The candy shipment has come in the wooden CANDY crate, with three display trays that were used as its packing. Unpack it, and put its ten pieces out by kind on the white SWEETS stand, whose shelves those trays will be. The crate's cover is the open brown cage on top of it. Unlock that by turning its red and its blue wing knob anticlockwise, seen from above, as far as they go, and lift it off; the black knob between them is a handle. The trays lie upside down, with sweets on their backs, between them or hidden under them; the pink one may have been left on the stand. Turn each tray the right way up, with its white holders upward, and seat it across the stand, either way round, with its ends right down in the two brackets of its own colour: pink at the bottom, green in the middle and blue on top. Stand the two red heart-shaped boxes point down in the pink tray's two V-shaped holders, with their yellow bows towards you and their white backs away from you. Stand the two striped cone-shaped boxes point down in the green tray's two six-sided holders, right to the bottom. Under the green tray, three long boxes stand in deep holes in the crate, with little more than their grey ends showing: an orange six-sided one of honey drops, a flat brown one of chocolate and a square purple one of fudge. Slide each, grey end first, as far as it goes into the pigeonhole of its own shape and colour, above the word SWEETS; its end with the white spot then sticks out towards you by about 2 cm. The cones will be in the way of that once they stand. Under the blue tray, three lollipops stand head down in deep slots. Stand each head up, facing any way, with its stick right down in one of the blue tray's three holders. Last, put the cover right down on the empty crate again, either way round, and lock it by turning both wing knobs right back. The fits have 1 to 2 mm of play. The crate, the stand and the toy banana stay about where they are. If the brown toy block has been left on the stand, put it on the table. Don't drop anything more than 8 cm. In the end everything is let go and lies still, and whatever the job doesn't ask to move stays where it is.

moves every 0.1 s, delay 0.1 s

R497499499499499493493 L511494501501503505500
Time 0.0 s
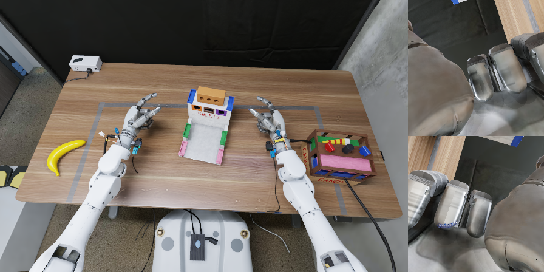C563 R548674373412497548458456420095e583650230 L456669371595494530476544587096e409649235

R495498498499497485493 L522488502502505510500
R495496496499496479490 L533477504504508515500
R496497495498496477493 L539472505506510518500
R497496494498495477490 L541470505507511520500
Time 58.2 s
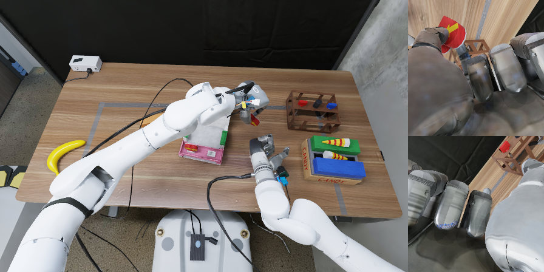C563 R569665330581505558558488420060e607634216 L536652345499599513558490581013e426622276

R568505508499517515495 L448515479489483488491
R568506507500517515500 L449541478489484489491
R567506506500517516500 L454556480490485490491
R566508504500518516495 L458568480489487492491
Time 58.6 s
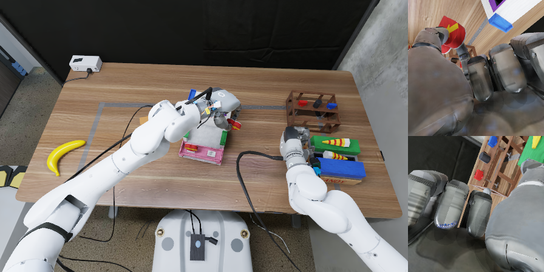C563 R595667333589526539540500408059e611629210 L518660340516599502537492592013e411633261

R565508505500518516495 L462569482490489493491
R560509504500518516500e501499498 L469564486493491495491
R557508504500518516500 L474559488494493496491
R547506504500514514500 L484544491496496498491
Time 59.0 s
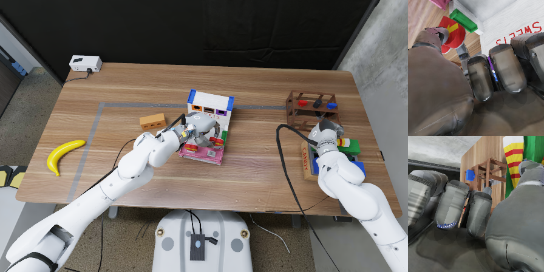C563 R618671334587547516515506401053e612629208 L508682336525597495526498597013e404640247

R539503505501512511500 L490533496498497500491
R521501503501507506500 L496516499
R507500501501503502500 L499507499
hold
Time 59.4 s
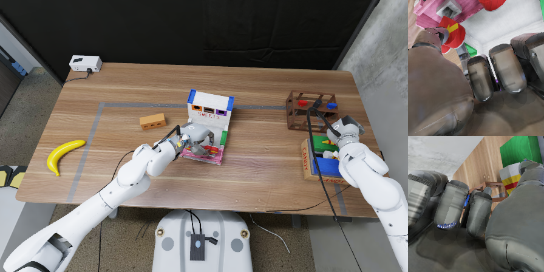C563 R628672335583555508504508400053e611629209 L505690335526596494523500597013e403642243

hold
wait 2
R503506501 L500505500501499500491
R507511502500499500500 L500509499503499499491
R508516501 L500510498
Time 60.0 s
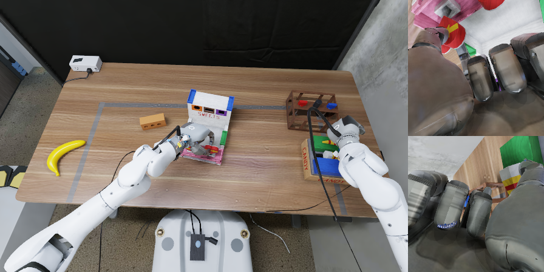C563 R629673335583555509505509401053e611630209 L505691335527596497522497597013e403642242

R509518500 L499509497
R507515499 L499506500
R505511499 L500504500
R502506500500500500489 L500505500
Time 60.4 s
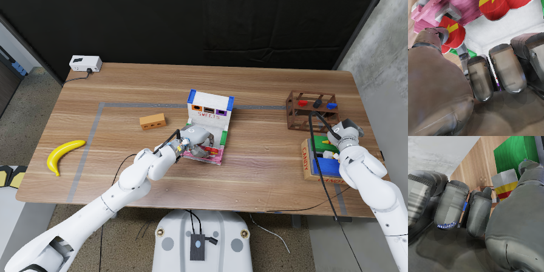C563 R632678336583555509505509401053e611630209 L505693335527596497522497597013e404643241

R500504499499500500489 L500505500
R500502500500500500473 L500506500
R501501500500500500477 L500505500
R500501500500500500489 L500504499
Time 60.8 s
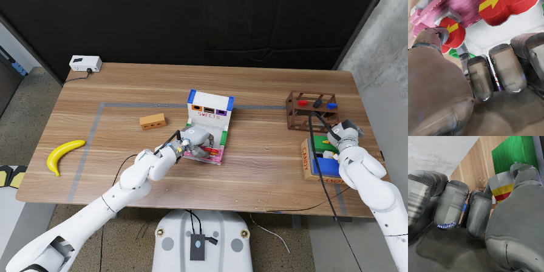C563 R632679335583555509505509400031e610631209 L505695335527596497522497597013e404643241

R500501500500500501489
R500501500500500500489
hold
R500492500
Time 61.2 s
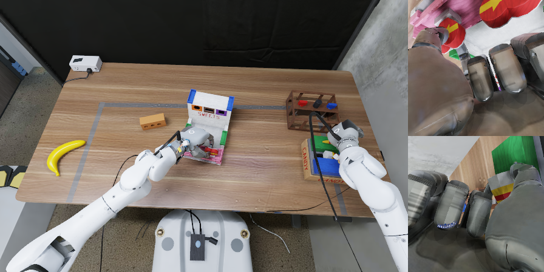C563 R632679335583555509505509400031e611630209 L505695335527596497522497597013e404643241

R499483500
R492474502500498500490
R484472504
R464479508501495500490
